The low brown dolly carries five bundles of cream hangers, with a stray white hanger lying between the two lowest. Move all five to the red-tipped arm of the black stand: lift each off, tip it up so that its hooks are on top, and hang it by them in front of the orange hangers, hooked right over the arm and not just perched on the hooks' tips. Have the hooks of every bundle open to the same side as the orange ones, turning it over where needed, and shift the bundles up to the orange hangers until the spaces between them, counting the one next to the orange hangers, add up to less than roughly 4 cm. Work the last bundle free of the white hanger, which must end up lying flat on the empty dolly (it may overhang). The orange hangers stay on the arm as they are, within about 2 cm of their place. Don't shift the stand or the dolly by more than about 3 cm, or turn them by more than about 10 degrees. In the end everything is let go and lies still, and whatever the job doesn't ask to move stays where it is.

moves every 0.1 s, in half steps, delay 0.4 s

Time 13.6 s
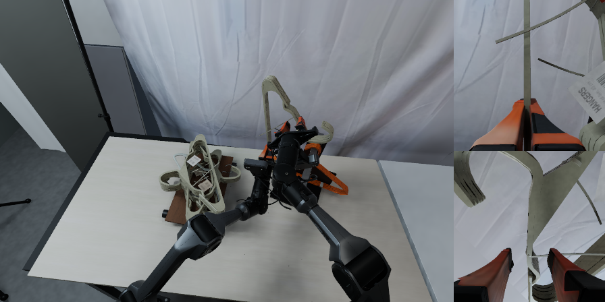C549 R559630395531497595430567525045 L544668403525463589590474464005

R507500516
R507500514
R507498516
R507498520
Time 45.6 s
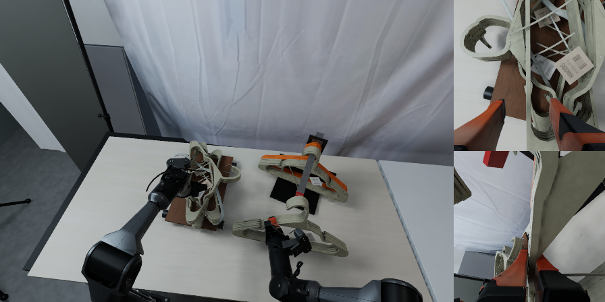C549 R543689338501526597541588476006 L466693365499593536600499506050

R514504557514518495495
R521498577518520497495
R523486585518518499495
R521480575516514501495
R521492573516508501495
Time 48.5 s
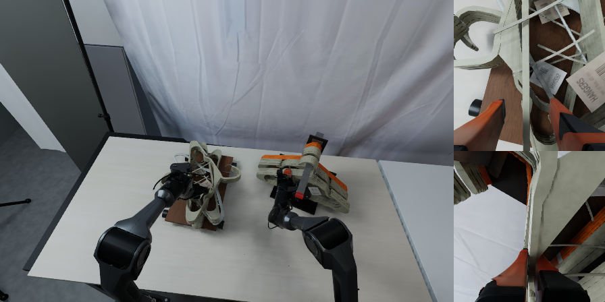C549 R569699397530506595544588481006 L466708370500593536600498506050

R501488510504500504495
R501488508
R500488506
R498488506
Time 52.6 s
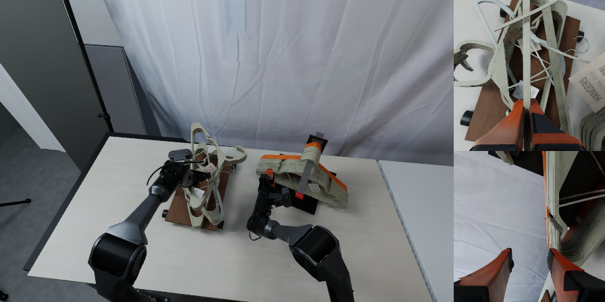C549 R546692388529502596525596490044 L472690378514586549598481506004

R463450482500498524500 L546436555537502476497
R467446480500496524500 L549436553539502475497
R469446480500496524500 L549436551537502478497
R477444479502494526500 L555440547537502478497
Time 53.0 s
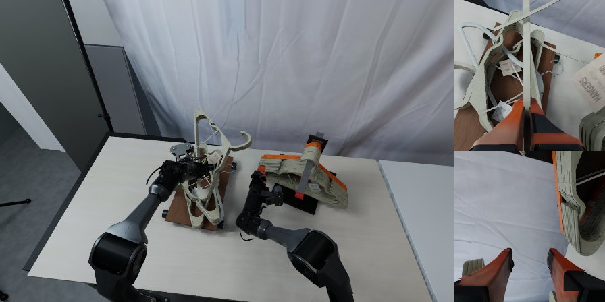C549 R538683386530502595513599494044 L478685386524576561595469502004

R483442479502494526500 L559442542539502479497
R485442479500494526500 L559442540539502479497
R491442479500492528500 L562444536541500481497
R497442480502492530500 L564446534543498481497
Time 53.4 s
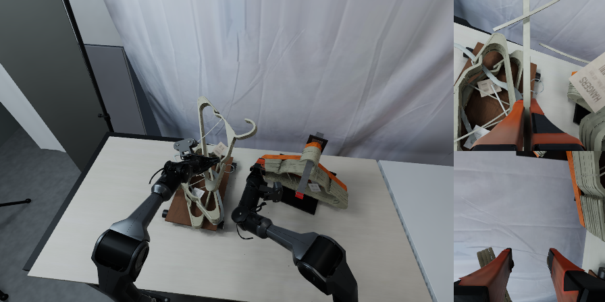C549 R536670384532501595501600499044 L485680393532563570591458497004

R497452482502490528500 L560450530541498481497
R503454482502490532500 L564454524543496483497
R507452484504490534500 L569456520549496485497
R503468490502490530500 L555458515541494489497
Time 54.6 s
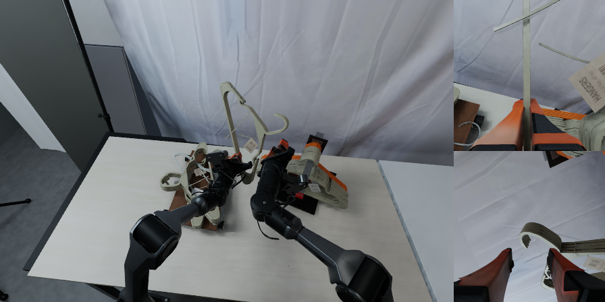C549 R547638376534499594457589516044 L516680400538514592583450474004

R487512519504492526500 L545448489538494502497
R481516519501490522500 L535444490532496500497
R477522519499490518500 L527448490526496498497
R475526520497490514500 L524450492524496498497
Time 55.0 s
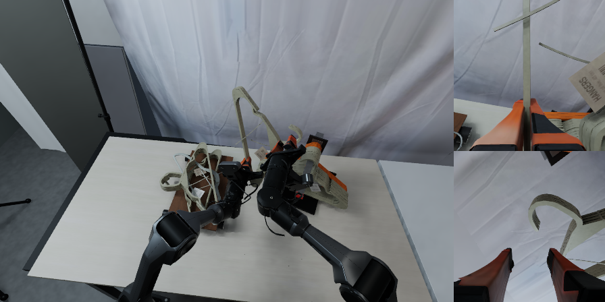C549 R551634378536499593442578523044 L527684398535497594586462467004

R473530518495490512500 L520452493522496497497
R473532520495490510500 L520452493520498497497
R473532520495490510500 L517452491520498497497
R473530520497490510500 L518452493520498497497
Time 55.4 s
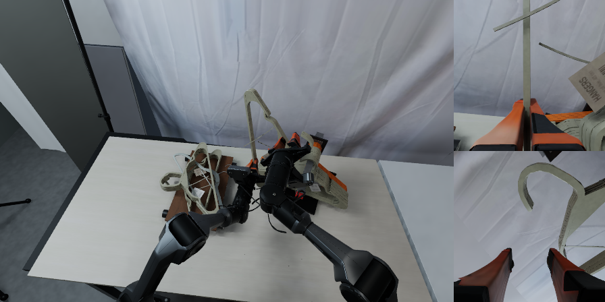C549 R553633379537498593435571527044 L532683397534490593588469464004

R471530518497490510500 L516452493518498495497
R471530516495490508500 L512452493516498493497
R473528516494490504500 L506452496514498493497
R473528514494490502500 L502452498511498491497
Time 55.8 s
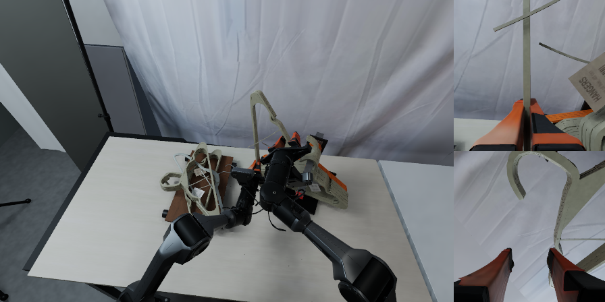C549 R553633380537499593432568528044 L535683396534486593589473463004

R473530514494490502500 L500454498511498491497
R477526512494490502500 L500454498511500491497
R484518507496494502500 L502454498511500491497
R492510503 L502460498510500493497
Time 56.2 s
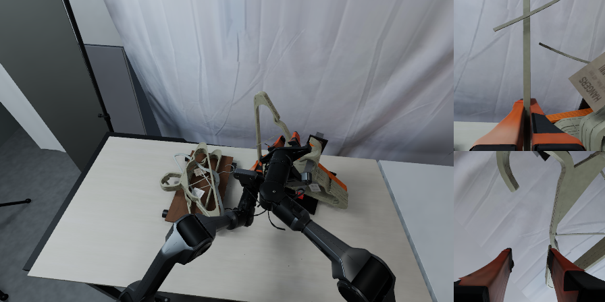C549 R553633380537500593431567528044 L536683395534485593589475463004

R498506500 L502468498508500495497
R500504498 L502480496
L502488496
L502494498
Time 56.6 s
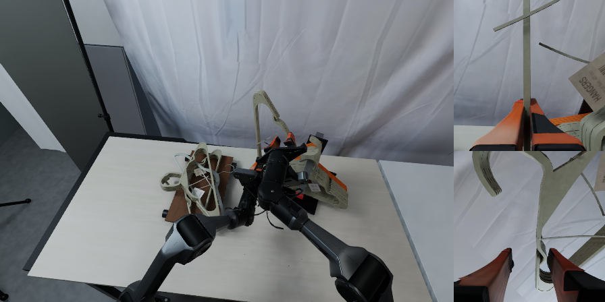C549 R550636382533502594429566523044 L536680396533481593589474463004

L502496498
hold
hold
hold
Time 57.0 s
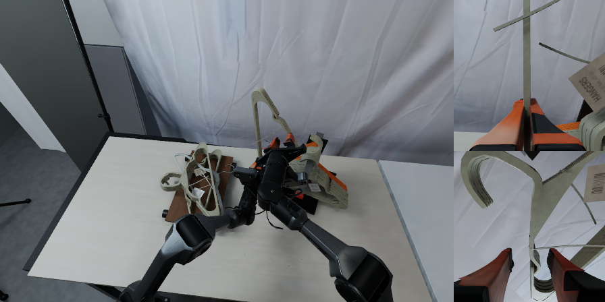C549 R550637382533503594429566523044 L536678395533479592589473462004

hold
hold
R505496522
R509492540
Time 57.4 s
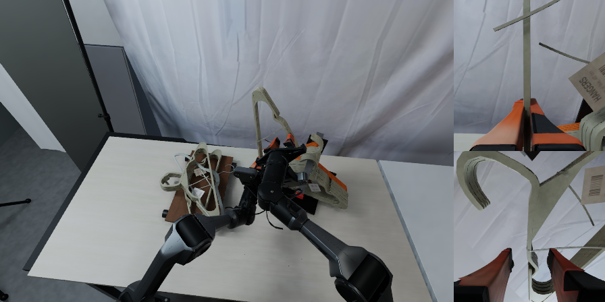C549 R550637382533503594429567523044 L536677395533479592589473462004

R511490549502498500500
R510492537
R508494532
R508492528
R508490528
R508490526500498500500
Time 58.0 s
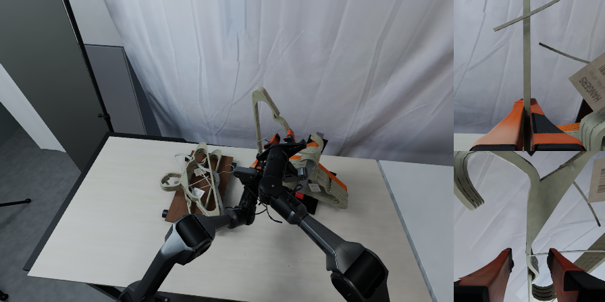C549 R551637387532503595428566523044 L536677395533479592589473462004

R508492524
R505494518
R505494518
R507494520
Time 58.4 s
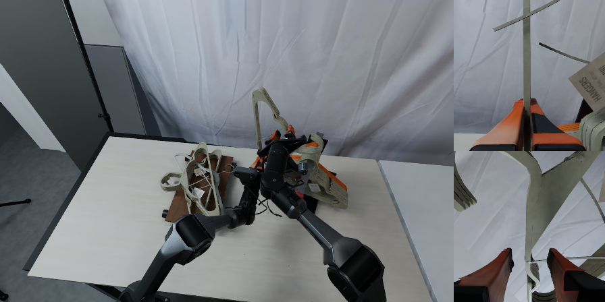C549 R551636391532502595428566522044 L536677395533479592589473462004

R507492520
R507492516
R505494510
R504494506
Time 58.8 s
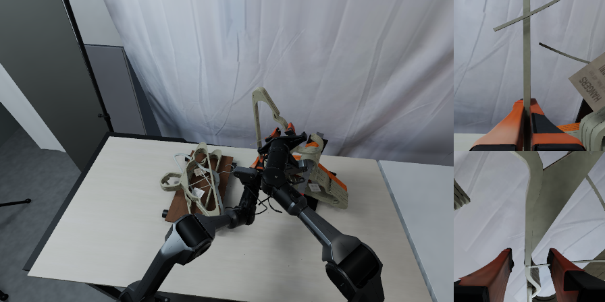C549 R552636393531503595428566521044 L536677395533479592589473462004

R504494506
R504494506
R504494506
R504496504
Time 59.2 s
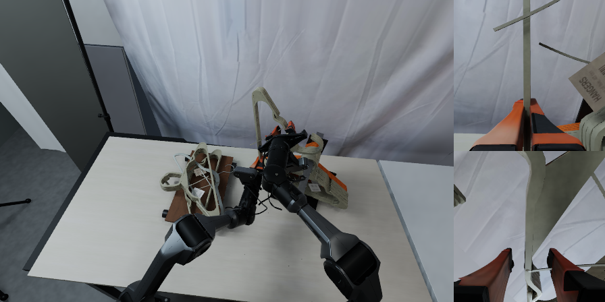C549 R552636395531503595428566521044 L536677395533479592589473462004

hold
hold
hold
hold
R500500500500500500460
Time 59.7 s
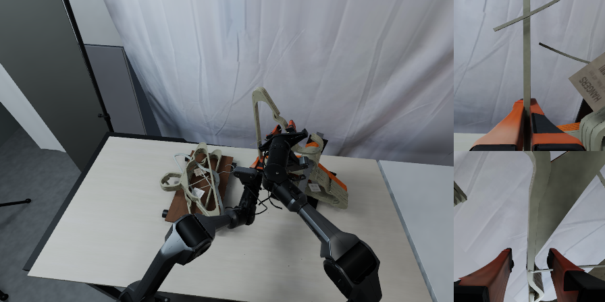C549 R553635396531503595428566522044 L536677395533479592589473462004

R500500500500500500460
R498500500500500500472
R500500500500500500491
R498500498500500502495
R498500498502498502495
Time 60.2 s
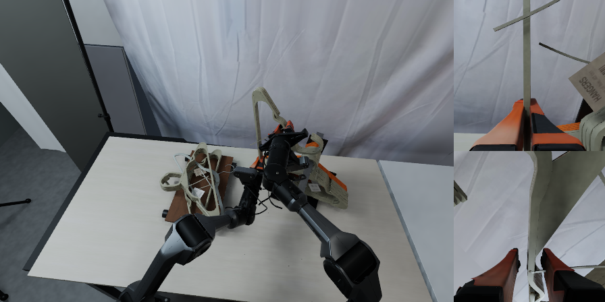C549 R553635396531503595428566522009 L536677395533479592589473462004

R498500498502498502495
R496500498
hold
L500502500500500498540
L500502500500500498540
L502504500500500500536
R502490498 L504512502498500502516
R504490498 L504512502
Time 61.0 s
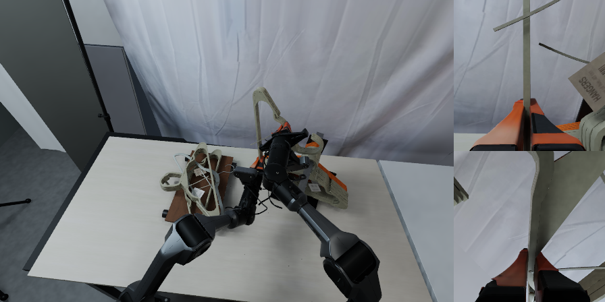C549 R553636396531503595428566522005 L536677395533478592589474462014

R504490498 L502512502
R504490498 L502512504
R504492498 L502512502
R502492498 L500510500
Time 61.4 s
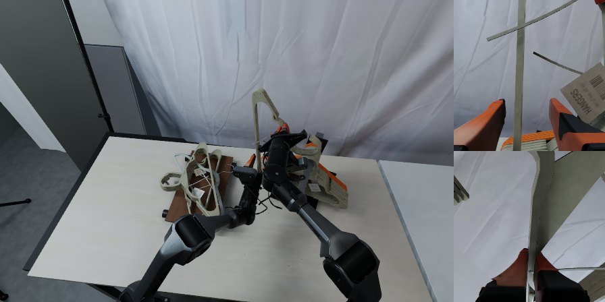C549 R552637396530504595427565521005 L536675395532477592588473462050

R502492498 L498508496
R502494498 L486504469
R502494500 L474502444
R500494500 L472496446
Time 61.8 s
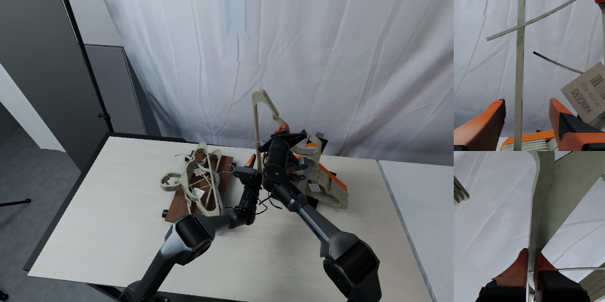C549 R552637396530504595427566521005 L536676395532477592588473462050

R500496500500500496495 L455492451498500498500
R500500500500498494495 L437496452494500500500
R500502500499498492495 L439498462494498500500
R491506489497496490495 L434506474494498500500
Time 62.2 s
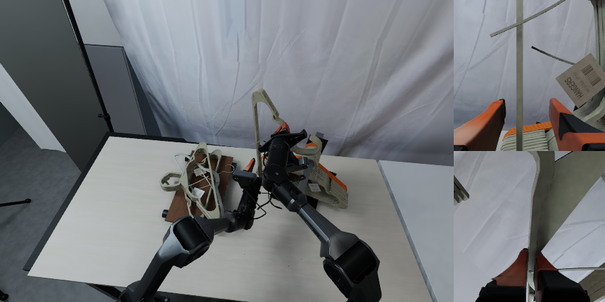C549 R552637396530503595428566521005 L535677388534479592589475461050

R483512477495496486495 L425514485492500501500
R478514471493494484495 L417520489490500501500
R465518456493492482495 L412522504486500503500
R458522445493492480495 L415522513482500503500
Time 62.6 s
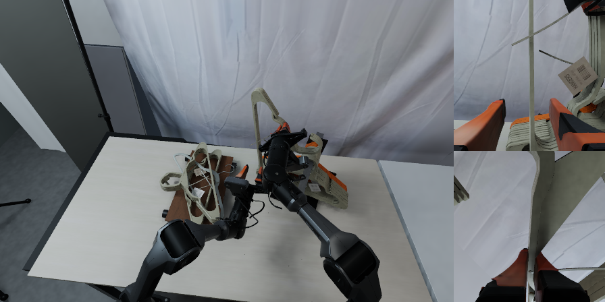C549 R552636396530502595430568521005 L527677382535483592589474462050

R456522437493492478495 L415526521480500505500
R456524433493490478495 L421528525476502506500
R457524431493490478495 L426528529474504508500
R457526429493490478495 L428526529472504508500
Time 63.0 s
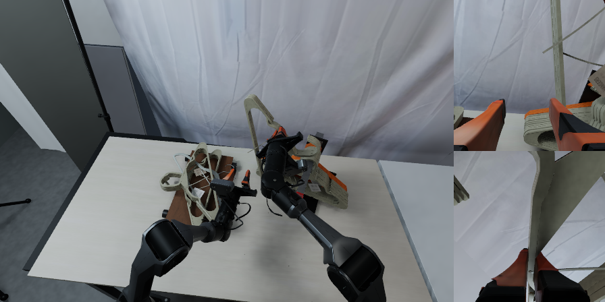C549 R546638389525502597435575515005 L513681382535490593589472464050

R475520452493494484495 L451520517480502505500
R477524451493494484495 L457520515480502507500
R474528446493492482495 L455520517478502507500
R472536434491492479495 L447520523474502508500
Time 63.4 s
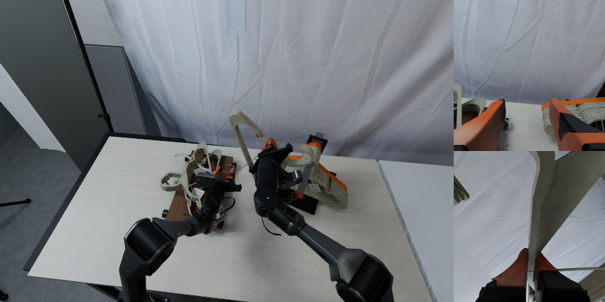C549 R537640378517504598443582507005 L501684387536503593589470467050

R479530451493494484495 L461510517480500505500
R487534449491494481495 L469502516480500505500
R490542441489494479495 L469500516478500507500
R492548430488494473495 L463502520474500508500
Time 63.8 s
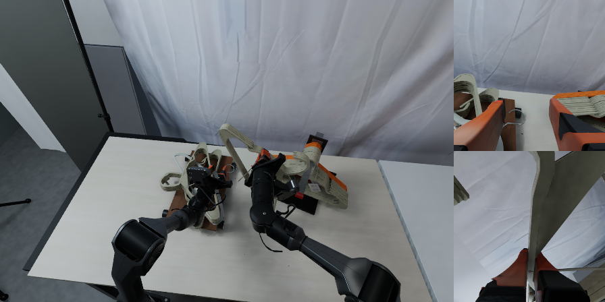C549 R531642368511505599450586501005 L494688391537516592590470469050

R501554426488492469495 L463504518472496508500
R515558427488492465495 L467504514469494510500
R522554438488494469495 L475502510473494510500
R535556446488496465495 L478500507473492512500
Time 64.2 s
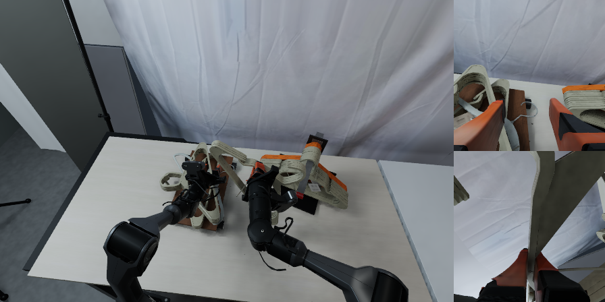C549 R528645360506507600457590496005 L490689393536527589591469472050

R545562449487496461495 L482500505473490512500
R543554459490496467495 L486500503477492512500
R544562463492496464495 L492504499477488512500
R546570465491496460495 L496510498473486514500
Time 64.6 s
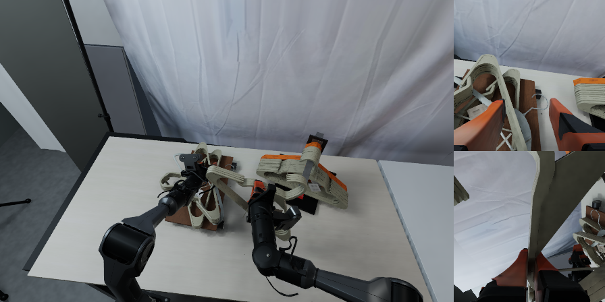C549 R529652347500512599474596488005 L485691396532545583594471480050

R540562473492498464495 L498512498477486514500
R539568477494498462495 L500518494477486516500
R539578479493496458495 L503520492475482516500
R533568484494498464495 L501518492479484513500
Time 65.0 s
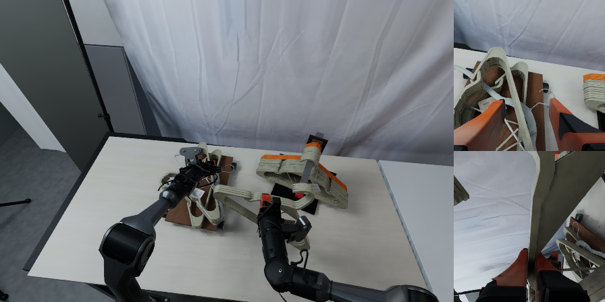C549 R535660340497516599492598483005 L484690397524558578596475489050

R527568490496498462495 L503522490479482515500
R522566495498498462495 L503526490479482515500
R520568497497498460495 L505526488479482515500
R516564503498500462495 L503524488483486513500
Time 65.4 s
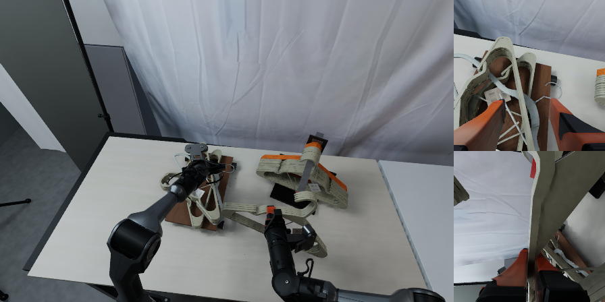C549 R539669337497520598507598480005 L485691396514567573598481498050

R513556509496500468495 L501522490487488511500
R513548511496500472495 L499520492489488509500
R513544509496500474495 L499516492490490507500
R515540509498502476495 L498514494492492506500
